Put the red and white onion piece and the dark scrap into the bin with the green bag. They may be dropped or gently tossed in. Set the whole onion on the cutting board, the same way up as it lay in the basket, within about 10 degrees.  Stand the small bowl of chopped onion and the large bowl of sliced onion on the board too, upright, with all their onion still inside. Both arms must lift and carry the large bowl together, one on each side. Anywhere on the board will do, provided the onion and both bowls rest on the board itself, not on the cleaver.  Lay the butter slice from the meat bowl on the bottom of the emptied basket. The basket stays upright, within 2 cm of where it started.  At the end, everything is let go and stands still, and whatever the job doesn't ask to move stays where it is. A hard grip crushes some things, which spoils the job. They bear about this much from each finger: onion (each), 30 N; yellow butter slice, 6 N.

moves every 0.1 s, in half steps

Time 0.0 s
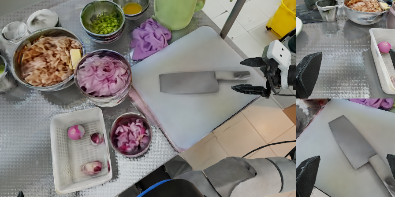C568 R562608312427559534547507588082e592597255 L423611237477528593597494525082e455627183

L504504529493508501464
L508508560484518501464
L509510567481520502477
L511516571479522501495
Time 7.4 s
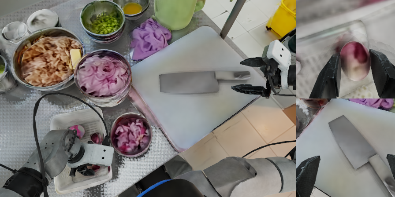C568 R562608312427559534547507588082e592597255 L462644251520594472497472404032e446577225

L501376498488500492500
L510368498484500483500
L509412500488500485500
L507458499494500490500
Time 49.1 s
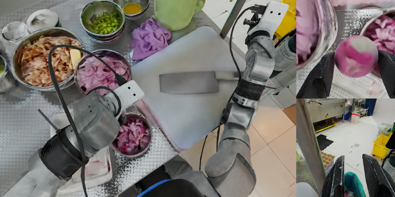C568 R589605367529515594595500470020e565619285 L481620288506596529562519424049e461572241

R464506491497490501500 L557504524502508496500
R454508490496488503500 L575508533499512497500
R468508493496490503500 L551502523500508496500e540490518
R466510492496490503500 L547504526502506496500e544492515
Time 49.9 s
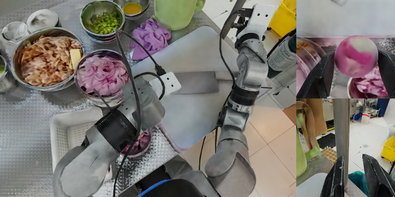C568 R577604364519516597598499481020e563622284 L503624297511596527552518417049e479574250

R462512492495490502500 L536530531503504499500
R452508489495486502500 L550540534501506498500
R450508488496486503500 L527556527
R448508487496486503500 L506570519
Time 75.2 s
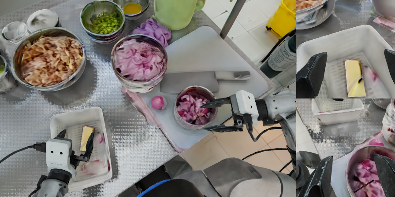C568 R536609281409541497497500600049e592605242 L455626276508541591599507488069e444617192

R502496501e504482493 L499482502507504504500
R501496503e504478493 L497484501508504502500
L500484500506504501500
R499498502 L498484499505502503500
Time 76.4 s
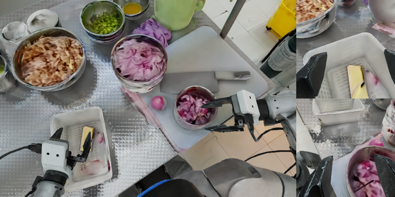C568 R537609281409541497496500600049e593603241 L455622276509536593599510486069e444616191

hold
hold
hold
hold
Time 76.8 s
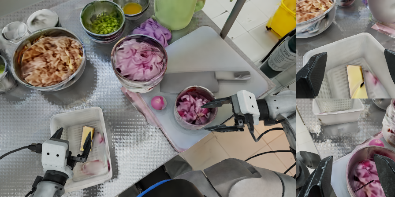C568 R537609281409541497496500600049e593603241 L455622276509536593599510486069e444616191

hold
hold
hold
hold
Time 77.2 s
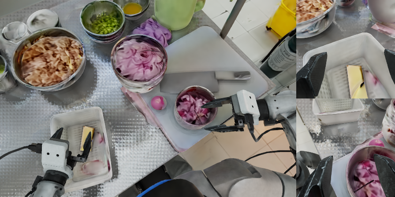C568 R537609281409541497496500600049e593603241 L455622276509536593599510486069e444616191

done
